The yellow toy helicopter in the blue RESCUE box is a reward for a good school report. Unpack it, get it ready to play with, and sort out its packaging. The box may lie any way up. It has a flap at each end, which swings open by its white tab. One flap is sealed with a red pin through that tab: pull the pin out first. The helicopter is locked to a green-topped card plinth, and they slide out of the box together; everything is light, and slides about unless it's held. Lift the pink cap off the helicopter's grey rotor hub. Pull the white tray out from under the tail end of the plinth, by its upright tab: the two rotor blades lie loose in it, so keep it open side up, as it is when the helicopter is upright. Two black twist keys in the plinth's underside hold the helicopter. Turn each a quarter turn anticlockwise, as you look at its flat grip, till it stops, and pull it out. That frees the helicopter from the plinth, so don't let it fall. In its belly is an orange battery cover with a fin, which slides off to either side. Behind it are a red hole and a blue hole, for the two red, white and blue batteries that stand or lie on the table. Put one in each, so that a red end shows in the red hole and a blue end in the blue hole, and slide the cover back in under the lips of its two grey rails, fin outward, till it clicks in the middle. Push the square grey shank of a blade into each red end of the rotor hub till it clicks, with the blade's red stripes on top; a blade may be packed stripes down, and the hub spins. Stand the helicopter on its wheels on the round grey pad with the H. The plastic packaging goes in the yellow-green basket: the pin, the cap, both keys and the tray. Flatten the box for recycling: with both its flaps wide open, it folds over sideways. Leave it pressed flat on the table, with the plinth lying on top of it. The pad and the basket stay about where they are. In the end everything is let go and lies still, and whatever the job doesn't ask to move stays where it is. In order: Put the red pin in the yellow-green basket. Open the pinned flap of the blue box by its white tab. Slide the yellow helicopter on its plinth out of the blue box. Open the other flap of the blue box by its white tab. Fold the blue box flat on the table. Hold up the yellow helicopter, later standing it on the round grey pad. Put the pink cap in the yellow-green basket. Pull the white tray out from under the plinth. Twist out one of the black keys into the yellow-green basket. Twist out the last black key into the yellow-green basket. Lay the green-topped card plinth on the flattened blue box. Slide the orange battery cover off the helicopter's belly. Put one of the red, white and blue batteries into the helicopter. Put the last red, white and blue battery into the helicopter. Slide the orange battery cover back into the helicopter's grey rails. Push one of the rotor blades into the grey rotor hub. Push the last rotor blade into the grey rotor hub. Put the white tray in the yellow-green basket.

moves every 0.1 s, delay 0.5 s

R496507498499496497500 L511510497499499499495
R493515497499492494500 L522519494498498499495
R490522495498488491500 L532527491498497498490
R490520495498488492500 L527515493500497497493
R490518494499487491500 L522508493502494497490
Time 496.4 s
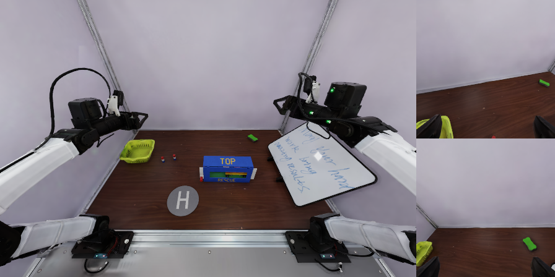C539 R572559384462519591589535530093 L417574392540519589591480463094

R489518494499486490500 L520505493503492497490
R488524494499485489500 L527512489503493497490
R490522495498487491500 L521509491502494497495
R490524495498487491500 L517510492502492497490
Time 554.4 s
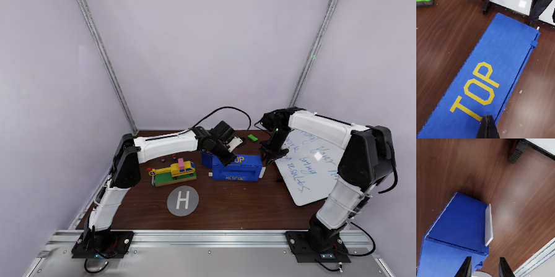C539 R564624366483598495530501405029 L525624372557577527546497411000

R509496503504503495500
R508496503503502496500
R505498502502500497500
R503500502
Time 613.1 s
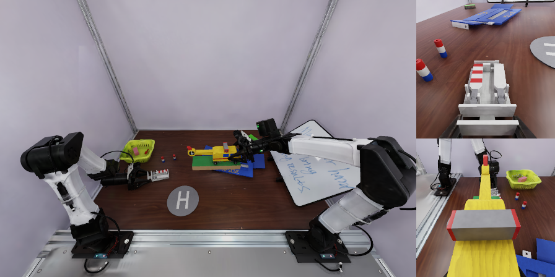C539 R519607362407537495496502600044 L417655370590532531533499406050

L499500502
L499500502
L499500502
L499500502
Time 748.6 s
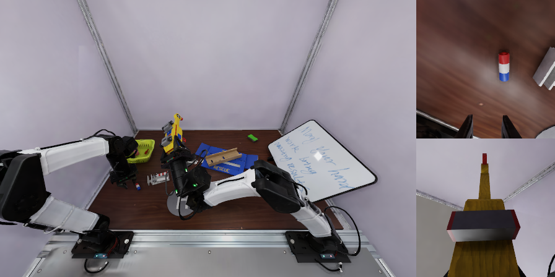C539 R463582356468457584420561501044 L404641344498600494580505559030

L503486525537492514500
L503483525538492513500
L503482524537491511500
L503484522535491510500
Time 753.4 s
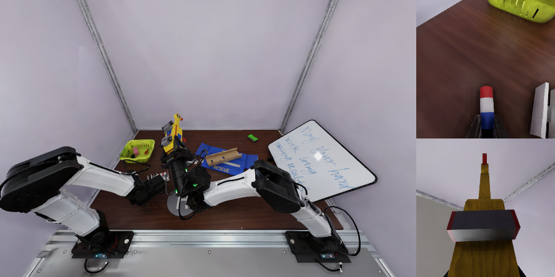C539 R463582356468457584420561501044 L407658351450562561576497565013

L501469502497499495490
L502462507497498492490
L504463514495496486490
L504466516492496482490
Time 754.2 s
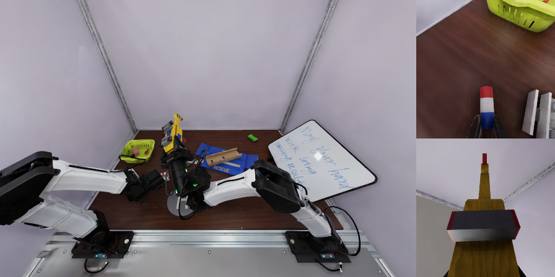C539 R463582356468457584420561501044 L407650351453566559574493567013

R493532527499504503490 L517467514490499472490
R489549533499504501490 L519465513490499471490
R485561535498504500490 L520465512489499471490
R485564534498503499490 L521465511488499471490
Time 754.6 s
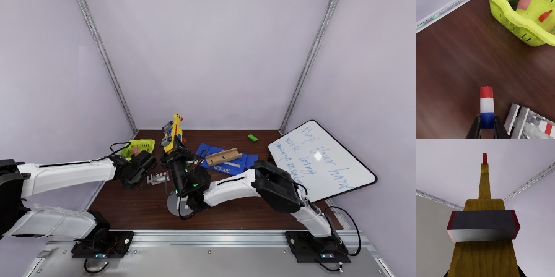C539 R463581356468457584420560501044 L406642357463579549566485574013

R486559533498503501490 L523464509488498471490
R488553531499503502490 L525462507489498471490
R489550531499503503490 L527461506489498470490
R490552531499503502490 L527460505489497470490
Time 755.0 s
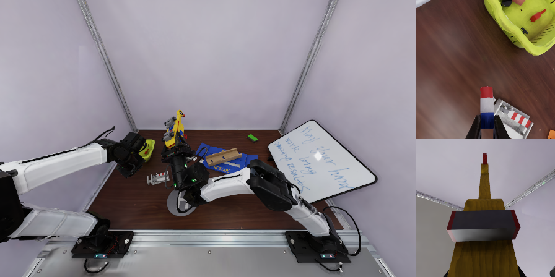C539 R463583363474454585417555505044 L408633362482590541556475579013

R489556532499503501490 L529459505488496469490
R488559533498503500490 L530458505488495469490
R489551524498502498490 L532458504488495468490
R491543515497500495490 L533458504488495468490
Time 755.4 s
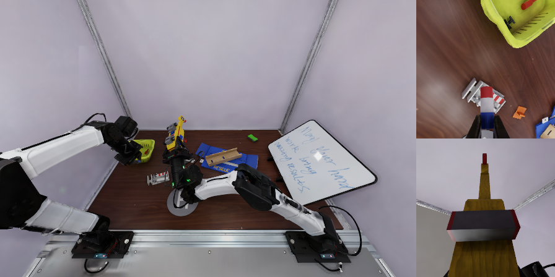C539 R460595373479454586416553508044 L412623366504595531545471584013

R492534507497499493490 L533458504487495468490
R493525502498499495490 L534458506487495468490
R493524501498499495490 L534459507487496467490
R493524501498499495490 L533461508487496467490
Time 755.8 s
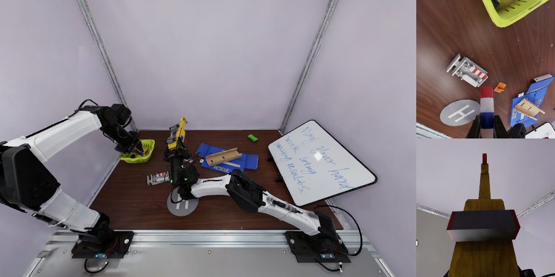C539 R459603382487451586412546512044 L418613370527594522534469589013

R494523501498499495490 L533463509487496466490
R495522501498499496490 L532463511488496466490
R496518500499499496490 L531465513488497466490
R497512500 L530465516488498465490
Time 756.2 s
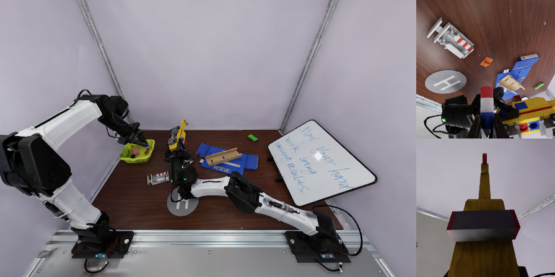C539 R458606384487452587412546512044 L424605373547587515524471593013

R498506499 L528467518489498466490
L526469518489499466490
R500497499 L524474515491499471490
R500497499 L522477514494499475490
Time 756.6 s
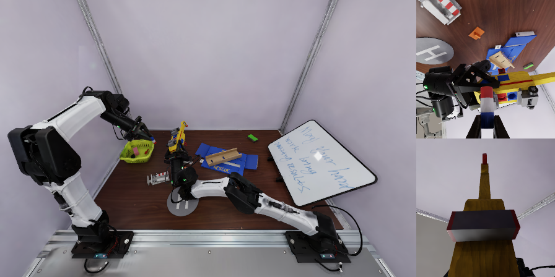C539 R457610384485454587413549511044 L432598378570571507513477597013

R500497499 L519483511497499481490
R501496499 L517488508499499485490
R501496499 L516494505499500489490
R501496500 L514491503500501491490
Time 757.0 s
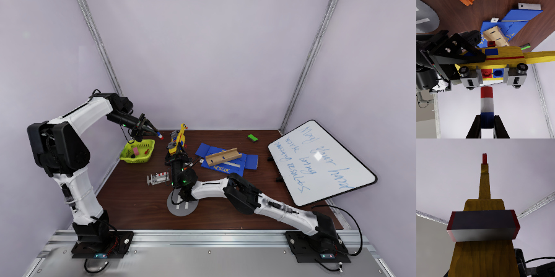C539 R457613385484455588415551511044 L438595382584554502507486599013

R502496500 L514487501501501492490
R501496500 L513487500501501492490
R501496499 L514490499500501493490
R501496499 L514490498501502493490
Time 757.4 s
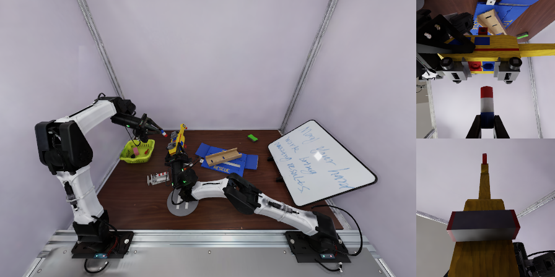C539 R456613385483455588415552510044 L441594386591542502502491600013

R501496500 L514487498502502493490
R502496500 L512484497502502493490
R501496500 L510483497502501493490
R501497499 L509481496502501493490
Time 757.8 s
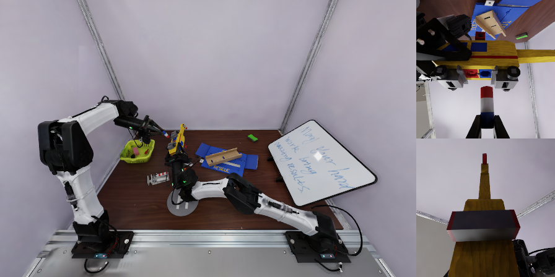C539 R456613385483455588415552510044 L443598387592540502501492600013

R501497500 L509480495502502493490
R501497500 L509477495502502493490
R501497500 L509476495502502493490
R500498500 L508477495502502494490
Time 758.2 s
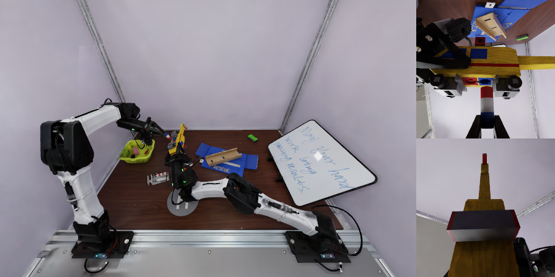C539 R456613384483455588415551510044 L444600388592540502501492600013

R500498500 L506480497503501495490
R500498500 L503486499503501497490
R500498500 L500494501
L500500502
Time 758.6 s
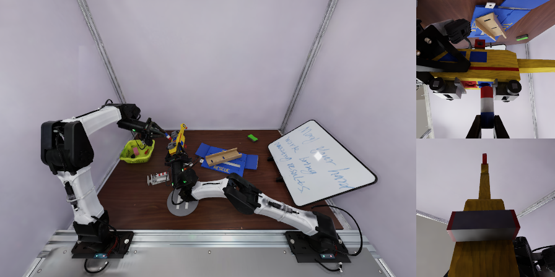C539 R457613384483454587415551510044 L444600388592539502501493600013

R500498500 L499504502
L499506501
L499506501
L499506501
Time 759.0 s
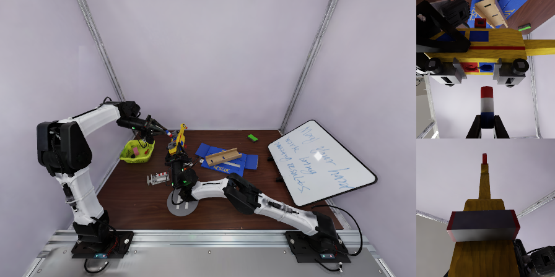C539 R457613384483454587415551510044 L446595386594534501502491600013

R500498500 L499506501
L499506501
L499505501
L499505501
L499504501
R500498500 L499502501
hold
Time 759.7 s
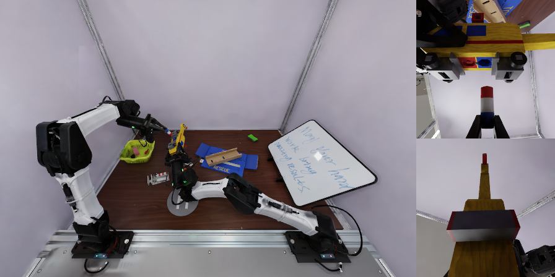C539 R457613384483454587415551510044 L446594386594533501502490599013

hold
hold
hold
hold
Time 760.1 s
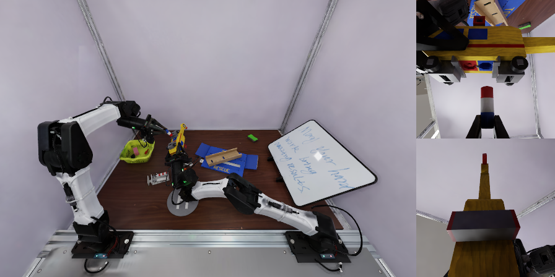C539 R457613384483454587415551510044 L446595386594534501502491600013

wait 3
L499502500500499502504
L500502500501498504500
L500502499501497505500
L501501498502497505500
L501499497502498504500
L502497495
L505498495
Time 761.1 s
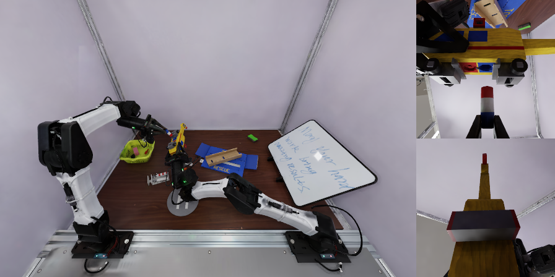C539 R457613384484454587414551510044 L446595387594535501502491600013

L508501495
L508501495
L509502495
L509500496
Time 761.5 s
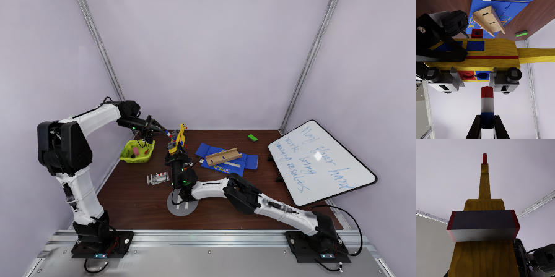C539 R457613384483454587414551510044 L446597388592539503501491600013

L509500496
L508499495
L507499495
R499498499 L506498494
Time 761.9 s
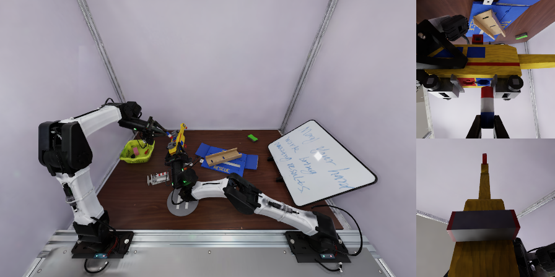C539 R457613384483454587414551510044 L446599388592540503501491600013

L506498494
L507499494
L507501494
L508502494
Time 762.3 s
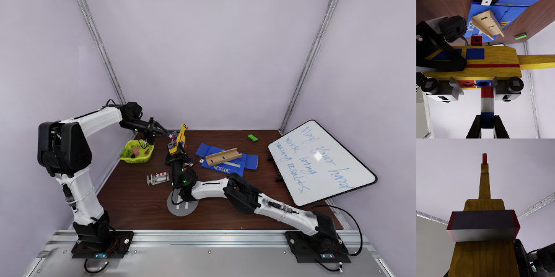C539 R457613385484455588415551511044 L447600388592540504500490599013

L507503495
L507505496
R499498499 L507506495
R499498499 L507506495
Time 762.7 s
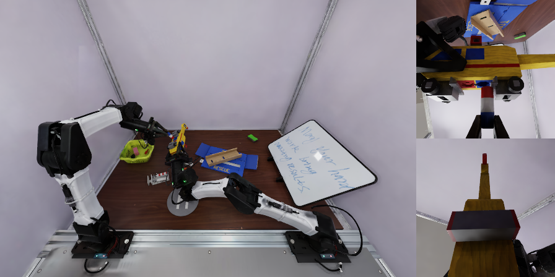C539 R457613385485455588415551511044 L447600388592540504500489599013

R499498498 L506506494
R498499498 L506506494
R498498497 L506506494
R498499498 L506506494497501500500
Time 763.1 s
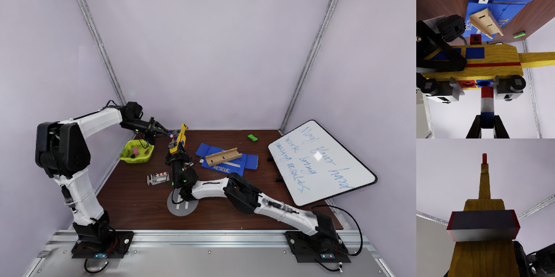C539 R457613385485455588415551511044 L448600388592539505500487599013

R498499498 L506505494497501501500
R498498498 L505505495497501501500
R499499498 L502502498
hold
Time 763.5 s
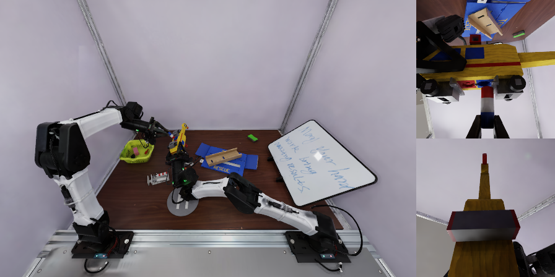C539 R458613386485455588415551511044 L448600388592539506499486599013

hold
hold
hold
hold
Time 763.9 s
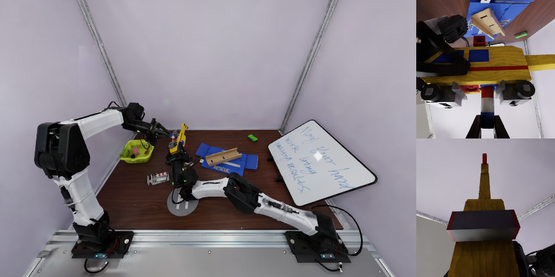C539 R457613386485455588415551511044 L450601387592539505501487599014

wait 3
L500501500
L500501501
L500500502
L501500503
L501500503
L501500503
L501500504
L501500504
L501500504
L500501503
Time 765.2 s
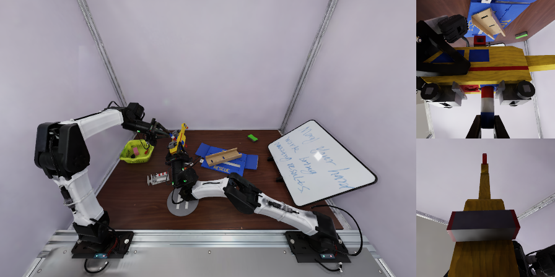C539 R457613385485455588415551511044 L450601387592540504500488599014

L500501503
L500500503
L500500502
L500499502
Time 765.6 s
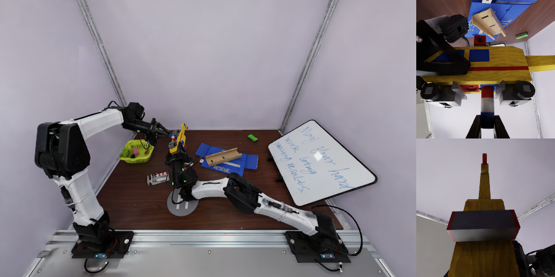C539 R457613385485455588414550511044 L450601387592540504500489599014

hold
hold
hold
hold
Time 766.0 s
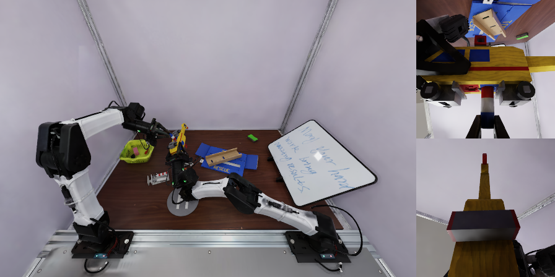C539 R457613385485455588415551511044 L450601387592540504500490599014

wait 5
R503502502498502501490 L497496501
R504504502498503501490 L497495501
R504503502498503501490 L497495501
R504503502498503501490 L498497501
R503504502498503501490 L499499501502499499500
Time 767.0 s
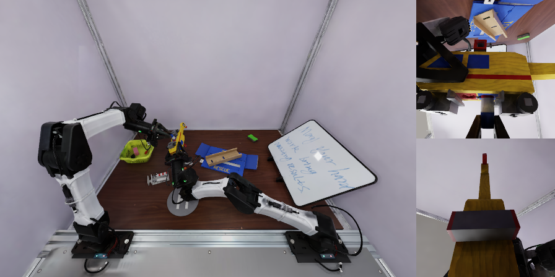C539 R456612385482453587415551510044 L451602387592540503501491600014

R504504502498502501490 L500501501502498498500
R504505502498502501490 L500503500502498498500
R504507501 L500505500
R505507502 L500504500
R504506502 L500503500
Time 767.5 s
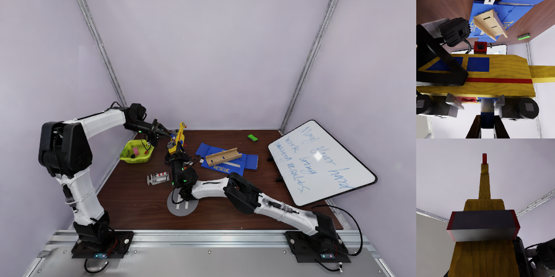C539 R456612385482453587415551510044 L451602387592540502501491600014

R503505502 L499502500
R503505501 L498501499
R502504501 L497501499
R502504501 L497501499501498501514
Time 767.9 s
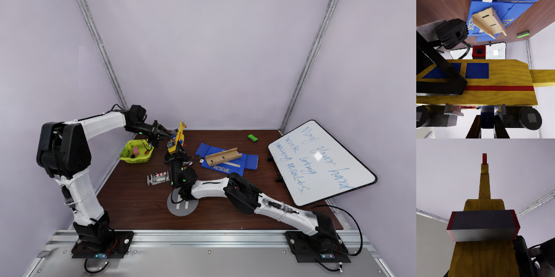C539 R456611385483454587415551510044 L452603387593537503501489599014

R501504501 L497500499500498501507
R500504501 L497500499500498501505
R498504500 L498498501
R497505501 L498499499
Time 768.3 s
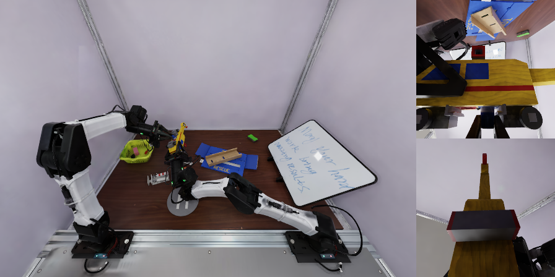C539 R457612385484455588414551511044 L452604388593536503501489599014

R497505501
R497505501
R497505501
R497505501
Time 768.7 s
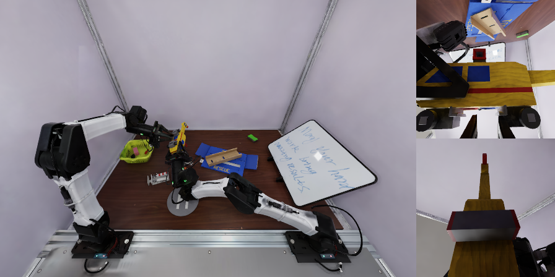C539 R458611385486454588413549511044 L452605387593537504500488599021

R497504501 L495490498
R497504501 L489482497
R497504501 L485474495
R498504501 L484466494
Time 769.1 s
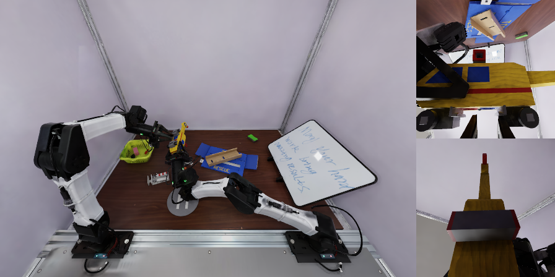C539 R458611385486454587413548511044 L452605387592538505500488599021

R499503501 L490473492501503499500
R500502501 L497483490500504499500
L502493490498504498500
L503495491498504498500
L503494494499503498500
L503494495500503497500
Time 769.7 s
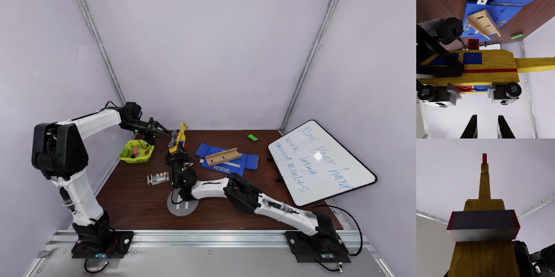C539 R457612385485454588414550511044 L447599389592539508497488599021

L503494497500503497500
L503495498500502497500
L503497499
L502501500
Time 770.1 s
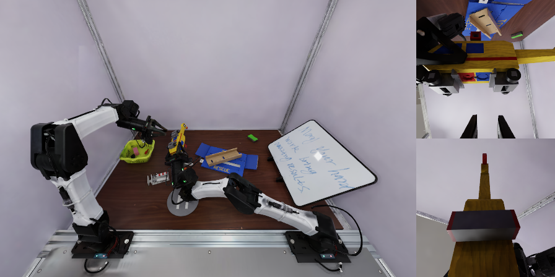C539 R457613385484455588414551511044 L446597387592540507497489599021

L502503500
L501503501
L501504501
L501504501
